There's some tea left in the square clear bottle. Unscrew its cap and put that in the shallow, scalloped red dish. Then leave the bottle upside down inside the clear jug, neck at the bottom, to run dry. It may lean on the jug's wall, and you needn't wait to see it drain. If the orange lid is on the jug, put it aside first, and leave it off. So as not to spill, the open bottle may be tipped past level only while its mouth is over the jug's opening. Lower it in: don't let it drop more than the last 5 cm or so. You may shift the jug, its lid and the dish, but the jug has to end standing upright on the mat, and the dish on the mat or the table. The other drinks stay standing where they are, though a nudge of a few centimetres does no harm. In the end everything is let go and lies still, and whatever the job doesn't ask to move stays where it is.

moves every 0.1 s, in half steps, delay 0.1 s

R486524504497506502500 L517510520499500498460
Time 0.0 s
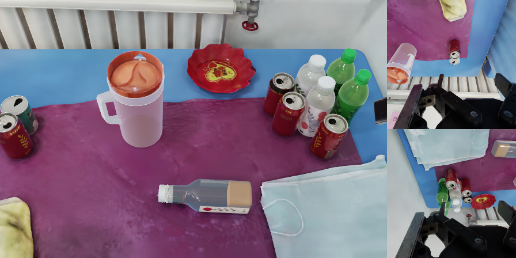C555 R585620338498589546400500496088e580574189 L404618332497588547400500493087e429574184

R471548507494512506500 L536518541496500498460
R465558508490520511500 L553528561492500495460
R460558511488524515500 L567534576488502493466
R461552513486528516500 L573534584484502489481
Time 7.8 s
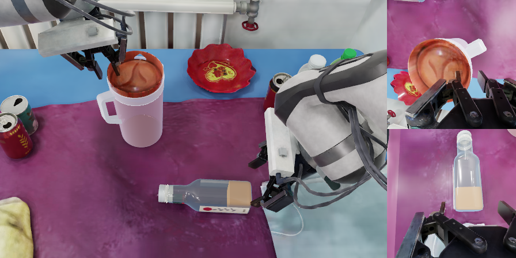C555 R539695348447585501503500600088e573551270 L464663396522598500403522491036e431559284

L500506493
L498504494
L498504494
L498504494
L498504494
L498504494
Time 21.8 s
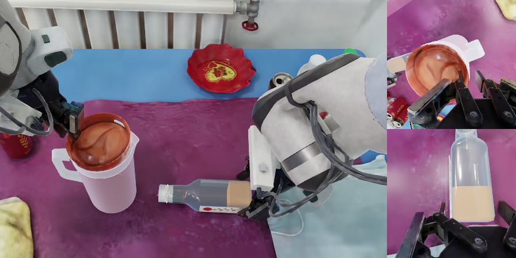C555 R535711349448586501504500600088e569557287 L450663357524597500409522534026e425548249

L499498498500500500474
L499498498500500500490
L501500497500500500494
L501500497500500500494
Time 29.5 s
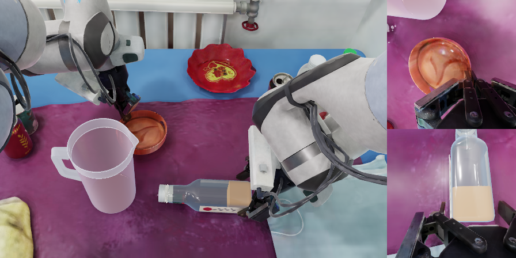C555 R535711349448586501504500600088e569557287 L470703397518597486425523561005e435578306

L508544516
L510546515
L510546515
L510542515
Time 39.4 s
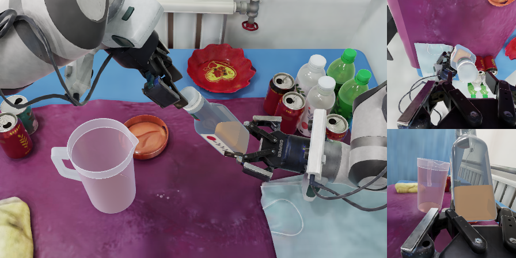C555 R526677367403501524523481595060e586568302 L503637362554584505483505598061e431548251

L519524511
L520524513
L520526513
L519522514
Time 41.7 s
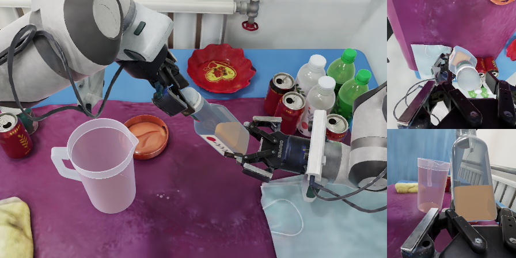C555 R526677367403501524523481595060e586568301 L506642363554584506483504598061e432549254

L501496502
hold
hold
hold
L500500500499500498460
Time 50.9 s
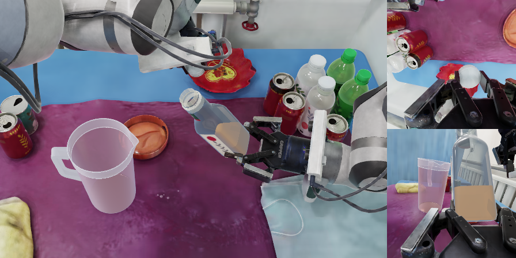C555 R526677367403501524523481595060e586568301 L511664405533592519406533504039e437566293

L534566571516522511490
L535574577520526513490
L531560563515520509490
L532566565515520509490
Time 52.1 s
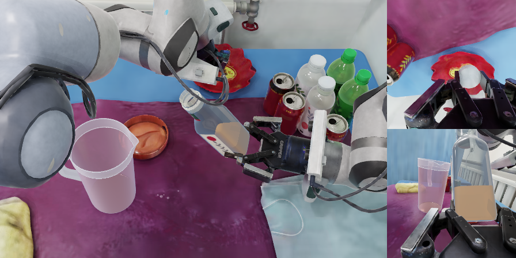C555 R526677367403501524523481595060e586568301 L520689427525592531407514534039e448590311

L531574563510512508490
L530574566510512508490
L528568555507510507490
L527564547506508506490
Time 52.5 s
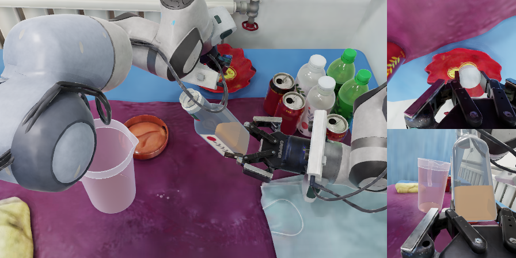C555 R526677367403501524523481595060e586568301 L522697434525591534408512538039e451601316

L526558540504508507490
L523552535504506507490
L521546529504506507490
L521540525504506507490
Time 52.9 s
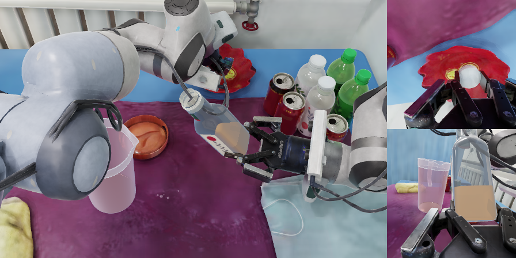C555 R526677367403501524523481595060e586568301 L524703439525590534408511538039e454612318

L518534517502506506490
L516532514502508506490
L516532511502508506490
L515534509503508505490
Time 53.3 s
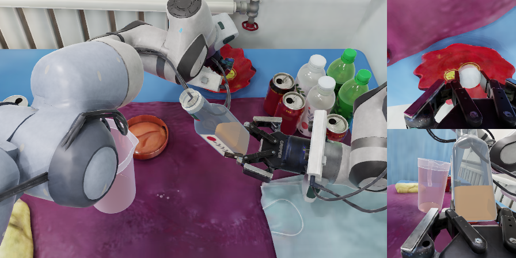C555 R526677367403501524523481595060e586568301 L525706442525590534408511538039e455618319

L519536507503506505490
L517534504503506505490
L517528501502506506490
L514522500502506506490
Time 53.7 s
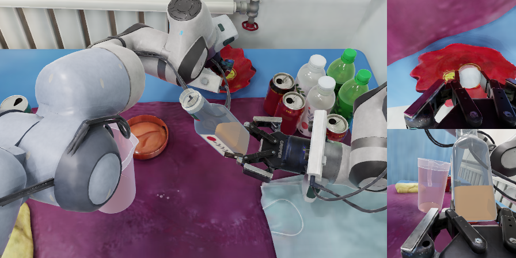C555 R526677367403501524523481595060e586568301 L526709443525590535408511538039e456622319

L513518499502506506490
L513516499502508506490
L512518497502508506490
L511518495502508506490
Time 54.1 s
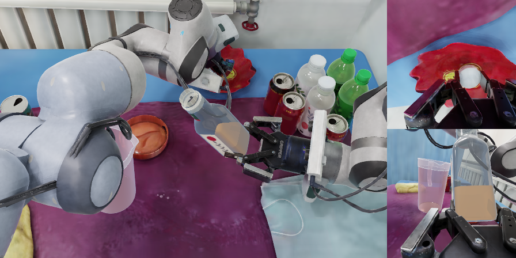C555 R526677367403501524523481595060e586568301 L526709443525590535408511538039e456624319

L511520495502506506490
L511520495502506506490
L511520495502506506490
L511520495502506506490
L511520495502506506490
L512516497502506503490
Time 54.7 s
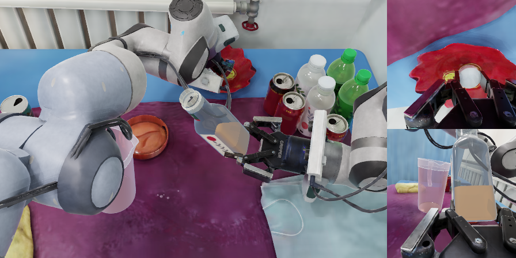C555 R526677367403501524523481595060e586568301 L526709443525591535408510539039e456624319

L511512498
L504504500
L499500503
L498498504
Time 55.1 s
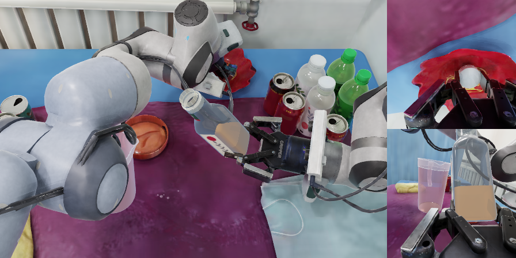C555 R526677367403501524523481595060e586568301 L528711442524591535409508541039e458626318

L498498504
hold
hold
hold
L498500501500500500522
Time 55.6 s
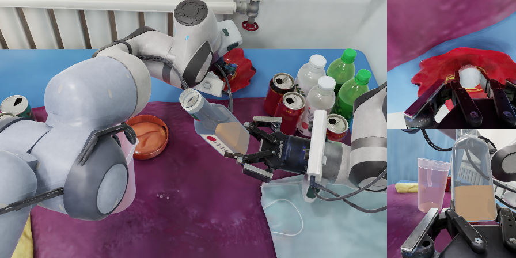C555 R526677367403501524523481595060e586568301 L527711443524591535409508541039e458626318

L498500501500500500522
L500500500500500500522
L502500499499500498516
hold
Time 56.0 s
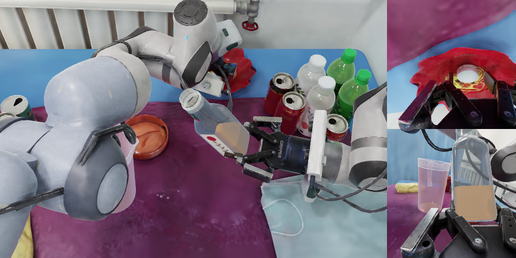C555 R526677367403501524523481595060e586568301 L527711443524591535409508541059e458626318

hold
hold
hold
hold
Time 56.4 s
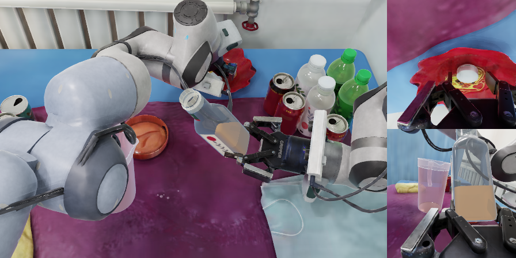C555 R526677367403501524523481595060e586568301 L527711443524591535409508541061e458626318

hold
hold
hold
hold
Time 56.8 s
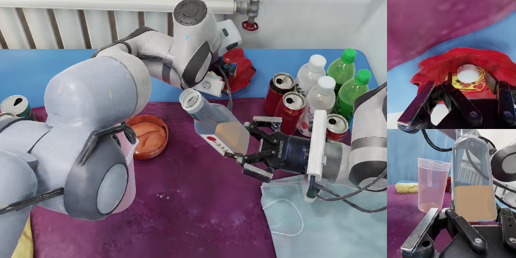C555 R526677367403501524523481595060e586568301 L527711443524591535409508541061e458626318

hold
L497472495
L492446491
R485500503506504498490 L479420482
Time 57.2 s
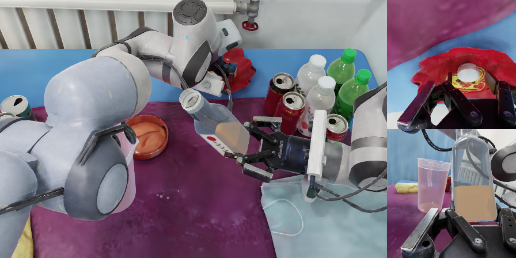C555 R526677367403501524523481595060e586568301 L527710443524590535409509541061e457625318

R472502504512506497490 L464406471
R459502503517508496490 L452406459
R457504504522510493490 L435412451
R462504508524510489490 L426422443
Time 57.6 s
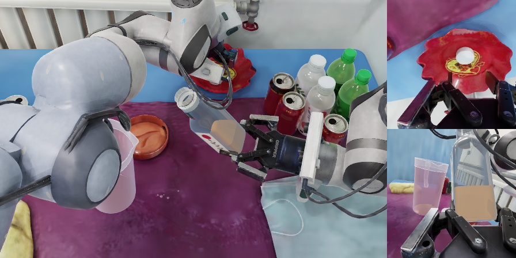C555 R523676368404498528527475593060e586567301 L525698444525590537409508541061e455615318

R466504510526512485490 L421428436
R471498514528510484490 L418434431
R471494514530510483490 L418436427
R472492516530510483490 L416438425
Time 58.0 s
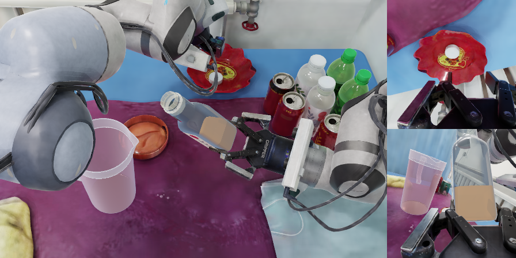C555 R519675370406497533532461586060e583567301 L515687441524590536409508540061e449599315

R472492516531508485490 L415440426
R470490517531508485490 L414442425
R470490517532506487490 L414444425
R471490518532506487490 L414446425
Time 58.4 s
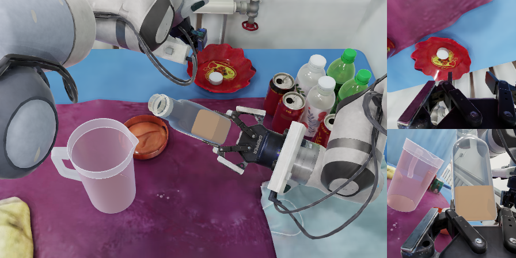C555 R515673373408496538534445576060e582566300 L504678436524590536409509540061e442586311

R470488519530504488490 L414448425
R471486521531504489490 L414448425
R467484523532502491490 L412450426
R467480526533502493490 L412452426
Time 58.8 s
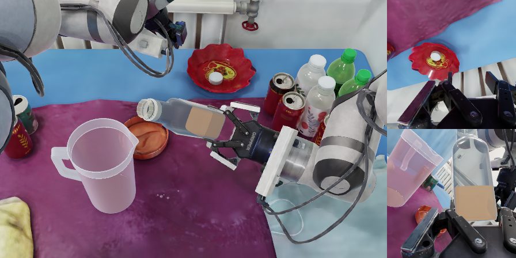C555 R512671375409494540533431564060e580566300 L492670432525590535409509540061e435576305

R465478530534500495490 L411454424
R463478531534500495490 L411458424
R461478532536498496490 L410460422
R461480532536498496490 L410462422
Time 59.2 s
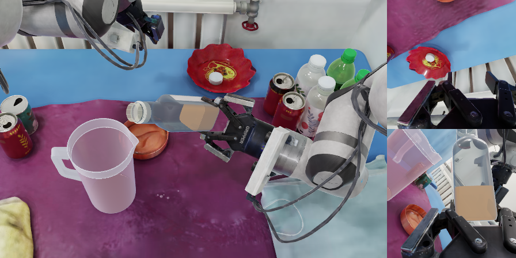C555 R509666378409489540531420550060e579565300 L479663427525590535409510540061e429568298

R459482533535496499490 L408464423
R459486533534496502490 L407468422
R458488534534496502490 L407470422499502506500
R456494535535494503490 L406474420497502507500
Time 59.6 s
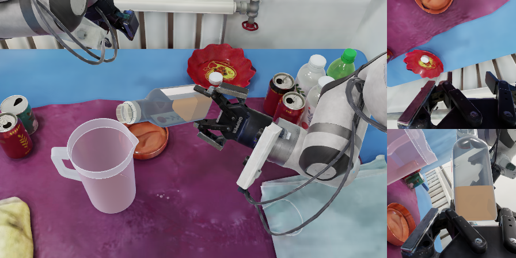C555 R505660380408484537530411535060e578566300 L466657423526590536409510541061e425562290

R455496534534494504490 L406478420497500507500
R452496533534492504490 L406480420
R451500527531492504490 L407484422
R449504521525492503490 L415490424
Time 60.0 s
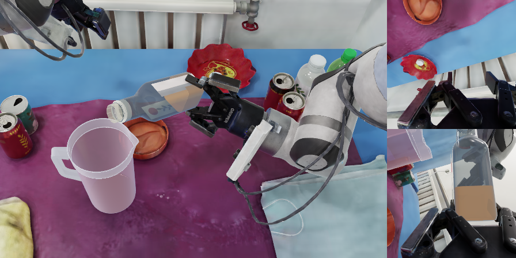C555 R500656383408476532531407518060e577568303 L453652417526590536409510541061e423558283

R453508516520490501490 L426494429
R455512512515490502490 L439498435
R464514511513492501490 L455500441
R474518507508492502490 L461502447
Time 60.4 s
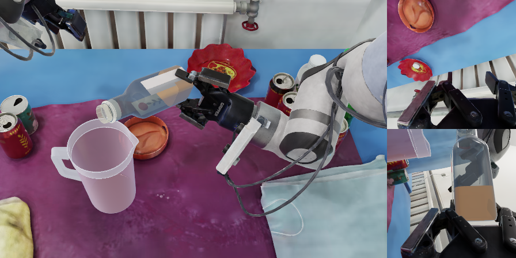C555 R495654385408473528531405509060e576570305 L442650413526590536409509541061e421555278

R481520507504494502490 L465502449
R484522505503494501490 L466504451
R486522504501494502490 L466504451
R486522504501494502490 L468504449
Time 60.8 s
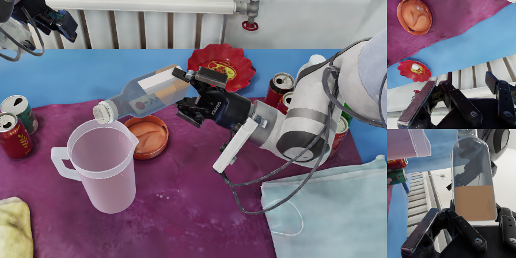C555 R494653385408472528531405507060e575571306 L439650412526590536409509541061e421554276

R486522504501494502490 L469504451
R487522506500494500490 L469504451
R487522506500494500490 L473504453
R487520506500494500490 L478504455
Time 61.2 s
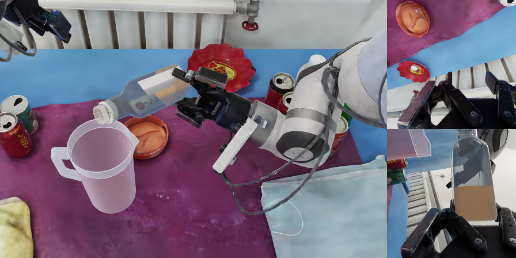C555 R494653385408472528531405507060e575571306 L436649411526590536409509541061e421554275

R487520506500494500490 L482504457
R487520506500494500490 L485506458
R487520506500494500490 L486506459
R487520506500494500490 L486506459
R486520504500494500490 L486506459
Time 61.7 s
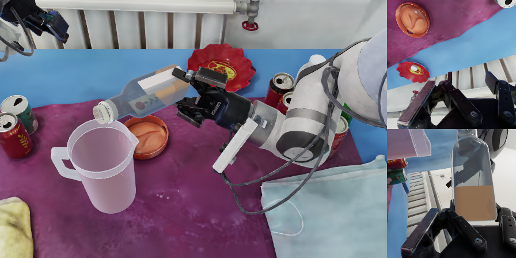C555 R494654385408471528531405507060e575572306 L435649410526590536409509541061e421554275

R488518503500494500490 L486506459
R493512500 L486506459
R496506498 L487506461
R500502496 L491508468
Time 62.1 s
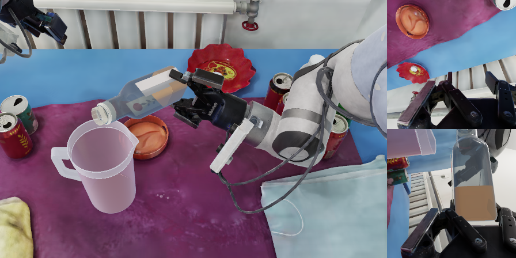C555 R493656386408471527532405507060e575574309 L434649408525590536409509541061e421553273

R498500494 L498508478
R498498494 L501508487
R500498496 L501510494
R500498496 L502510496
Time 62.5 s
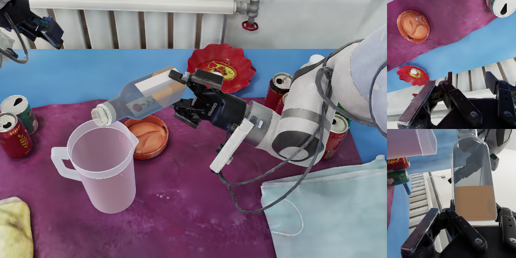C555 R493656386408471526532405507060e575574309 L433649405523591535409508541061e422552271

R500500496 L502508499
R500500496 L503506501
L503504501
L503504501
